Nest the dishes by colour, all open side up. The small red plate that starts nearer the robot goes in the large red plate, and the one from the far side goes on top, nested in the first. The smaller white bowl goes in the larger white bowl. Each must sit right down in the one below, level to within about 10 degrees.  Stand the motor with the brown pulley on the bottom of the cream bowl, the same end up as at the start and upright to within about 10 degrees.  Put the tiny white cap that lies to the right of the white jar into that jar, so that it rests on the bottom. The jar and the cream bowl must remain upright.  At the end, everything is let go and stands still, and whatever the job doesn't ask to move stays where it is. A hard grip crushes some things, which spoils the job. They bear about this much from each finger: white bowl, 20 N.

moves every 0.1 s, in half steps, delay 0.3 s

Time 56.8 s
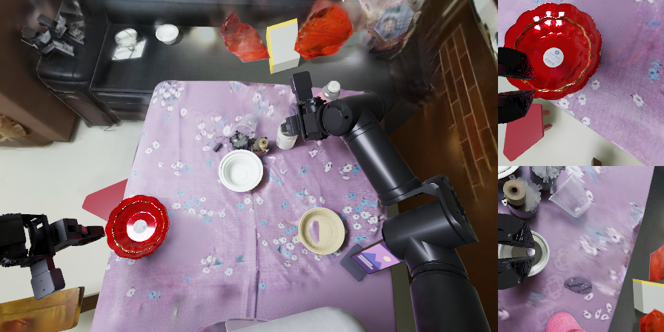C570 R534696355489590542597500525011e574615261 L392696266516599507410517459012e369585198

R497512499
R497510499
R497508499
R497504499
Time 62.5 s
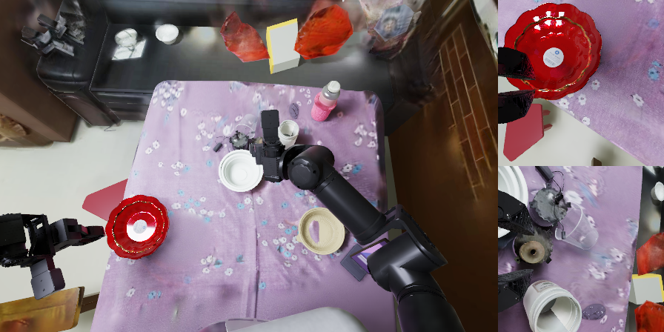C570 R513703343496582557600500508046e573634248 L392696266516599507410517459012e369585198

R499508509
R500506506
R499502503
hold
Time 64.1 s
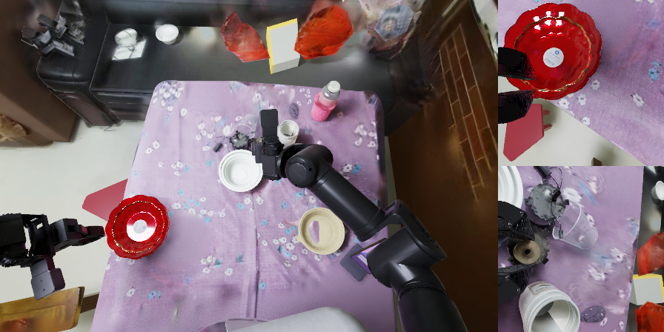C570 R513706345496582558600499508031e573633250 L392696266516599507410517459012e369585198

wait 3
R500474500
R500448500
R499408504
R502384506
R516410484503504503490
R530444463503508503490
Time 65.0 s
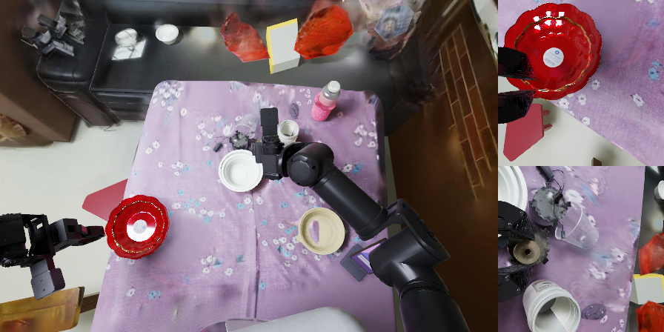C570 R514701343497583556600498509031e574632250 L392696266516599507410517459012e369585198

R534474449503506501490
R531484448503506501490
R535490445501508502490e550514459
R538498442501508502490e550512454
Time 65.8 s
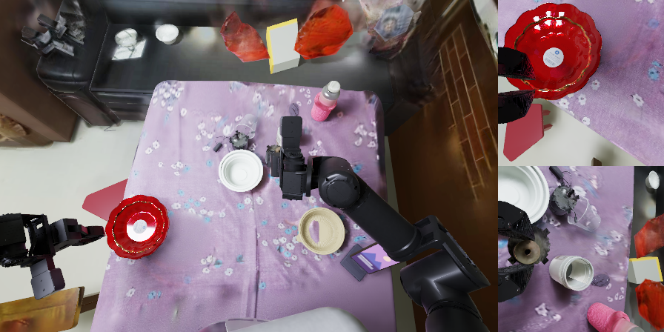C570 R525686326501582557600499500031e590635239 L392696266516599507410517459012e369585198

R540498441503508501490
R539498439500508500490
R540496441500508500490
R538496442503508501490e547484451
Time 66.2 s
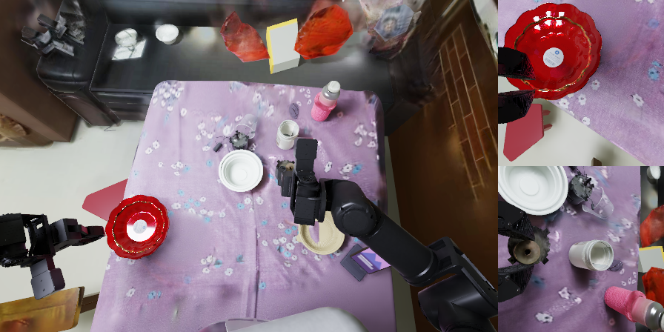C570 R534687312504582557600500493031e600637227 L392696266516599507410517459012e369585198

R540498441503508501490e547480451
R538500435500508500490
R536500436500508500490
R540498441502508499490
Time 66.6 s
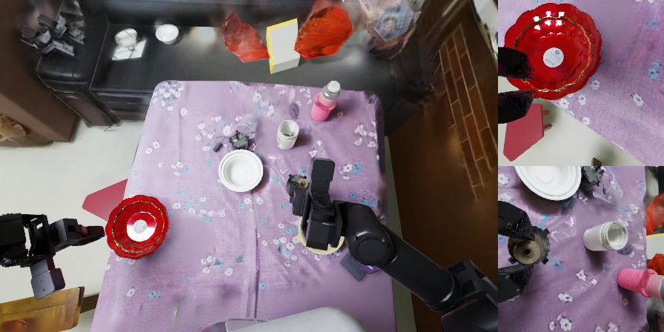C570 R543688300508582557599500487031e608635216 L392696266516599507410517459012e369585198

R539498439502508499490
R539498437500508500490
R534498443501506502490
R522496465
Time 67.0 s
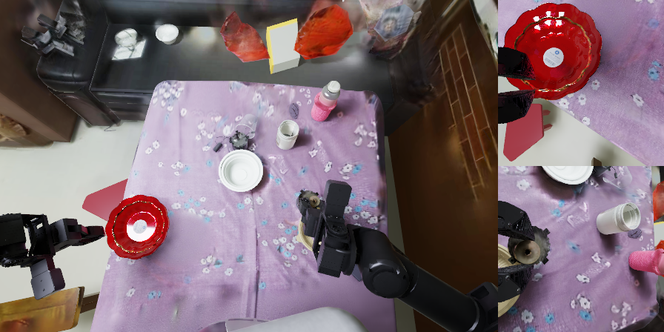C570 R550689289511582557598499482031e615631207 L392696266516599507410517459012e369585198

R518496471500504500490
R517494475
R517496475502504499490
R515496481
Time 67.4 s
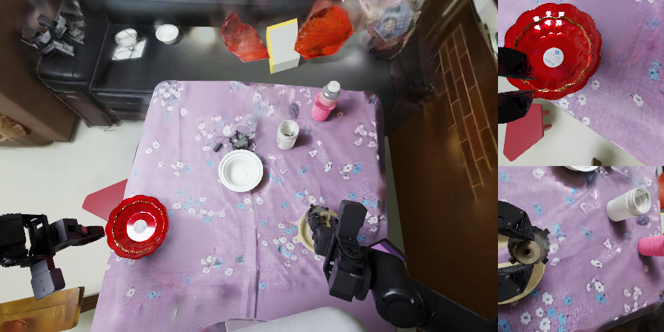C570 R556689278513582556597500478031e621625198 L392696266516599507410517459012e369585198

R509496482
R508494487
R506494492503502501490
R506494494
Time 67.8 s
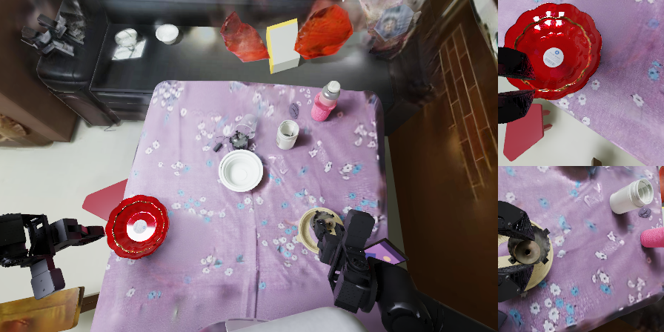C570 R559690274514582555597499476031e623622195 L392696266516599507410517459012e369585198

R504494492
R506494492500502500490
R504494492
R503494497
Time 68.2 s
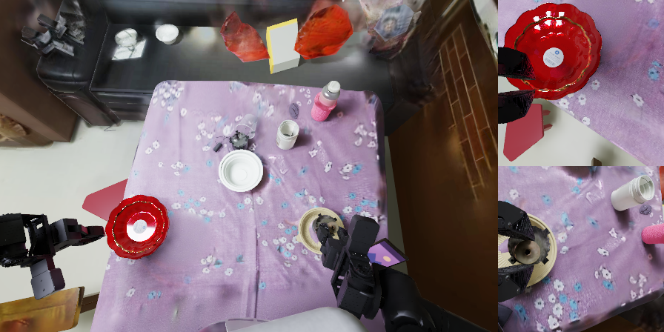C570 R560690272515582556597500475031e625619193 L392696266516599507410517459012e369585198

R500494500
R499494503
R499494503
R499494503
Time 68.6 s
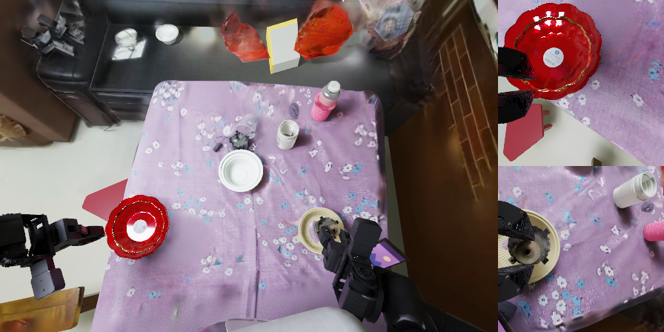C570 R561690270515582555597499474031e625618193 L392696266516599507410517459012e369585198

R499494503
R499496504
R499496504
R499498503
R501498502
hold
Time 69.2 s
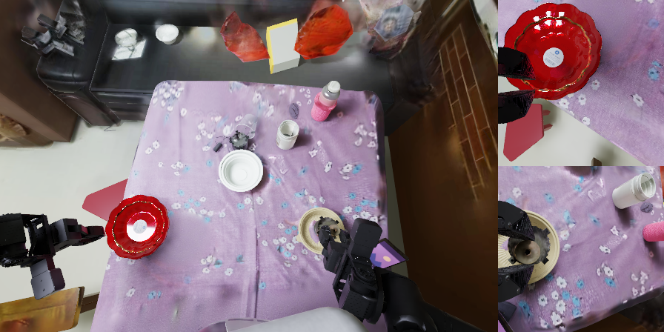C570 R561689270515582555597500474031e625618193 L392696266516599507410517459012e369585198

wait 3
R500522500
R500542500
R502550493
R501532491
R500526494
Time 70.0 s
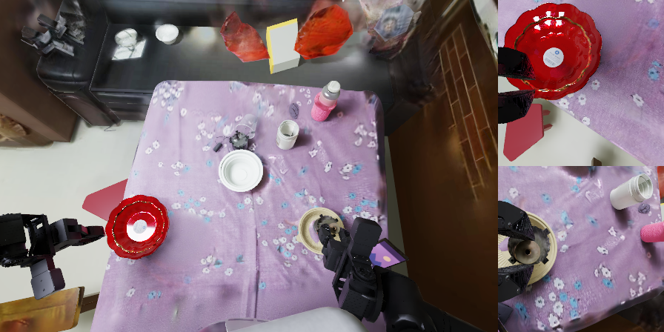C570 R561691271515581556597500474031e625619193 L392696266516599507410517459012e369585198

R499526496
R500528494
R501522496
R501520496
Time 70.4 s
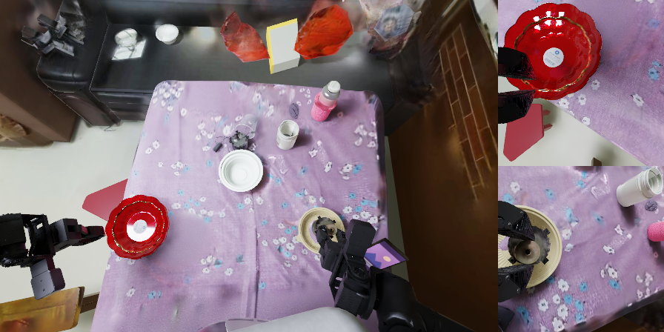C570 R561697271515581556597500474031e624621191 L392696266516599507410517459012e369585198

R501518496
R501516496
R501516496
R501516496
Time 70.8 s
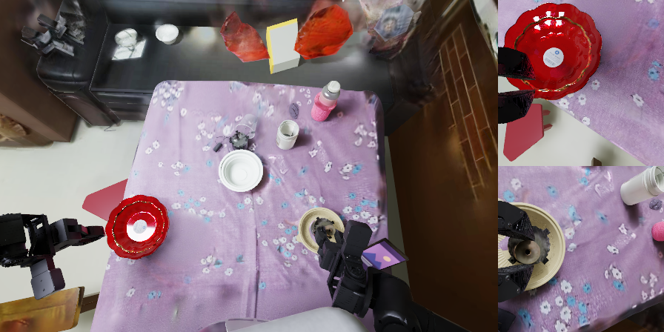C570 R561701271515581556597500474031e623623191 L392696266516599507410517459012e369585198

R500512494
R501508496
R499506496
R499504496
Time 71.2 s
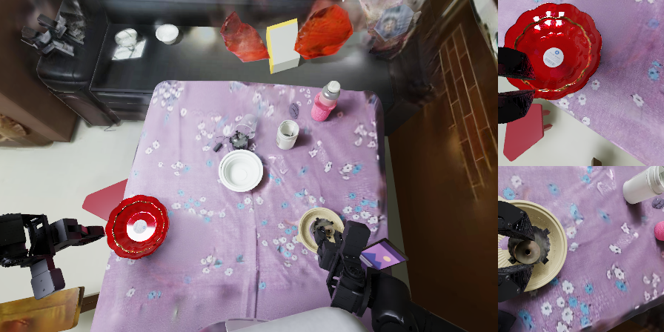C570 R562703271515582556597500474031e622623191 L392696266516599507410517459012e369585198

R499504496
R501504496
R501502497
hold
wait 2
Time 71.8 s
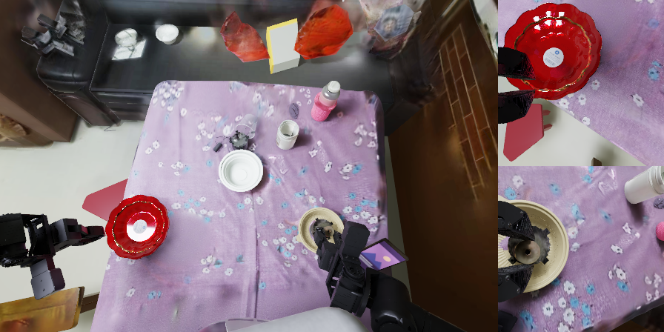C570 R561703270515582556597500474031e622624191 L392696266516599507410517459012e369585198

R502502499500500500518
R502502499500500500518
R500500500500500500516
R499502498500500500507
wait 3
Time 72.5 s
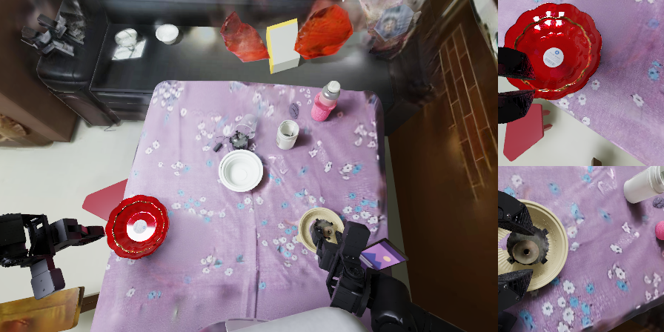C570 R562703270515581556596500474047e622623190 L392696266516599507410517459012e369585198

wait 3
R497458490
R494416483
R491390486
R494388487
R496430495
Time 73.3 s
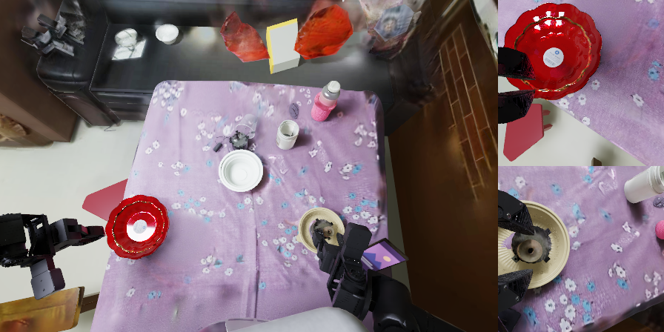C570 R561699268516582555596499473047e623621191 L392696266516599507410517459012e369585198

R497474503
R501496502
R501496502
R501496502
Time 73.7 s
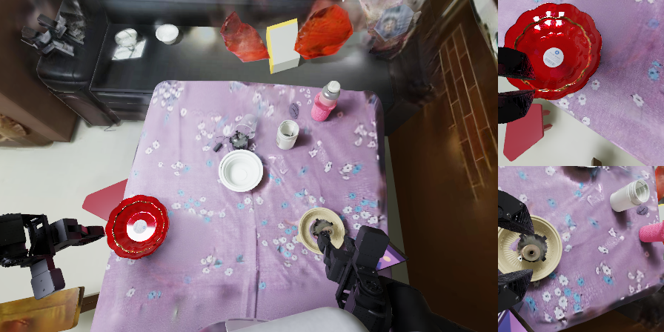C570 R560683266515582556597500474047e627614192 L392696266516599507410517459012e369585198

hold
hold
hold
hold
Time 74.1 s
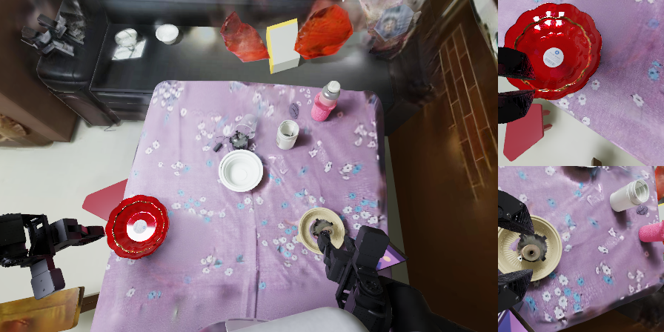C570 R560682266515582556596500474047e627614192 L392696266516599507410517459012e369585198

hold
hold
hold
hold
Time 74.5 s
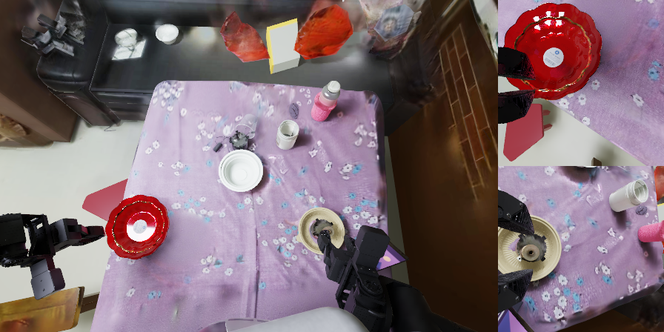C570 R560682266515582556596500474047e627614192 L392696266516599507410517459012e369585198

hold
hold
hold
hold
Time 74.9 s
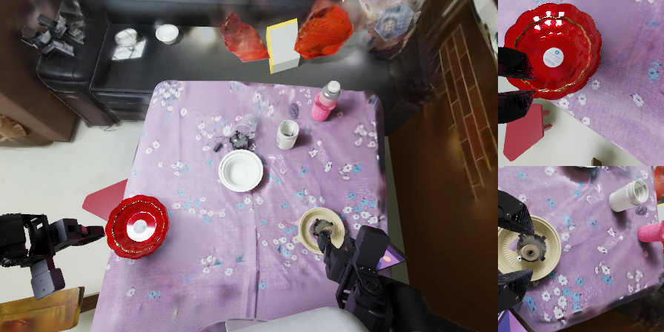C570 R560682266515582556596500474047e627614192 L392696266516599507410517459012e369585198

done
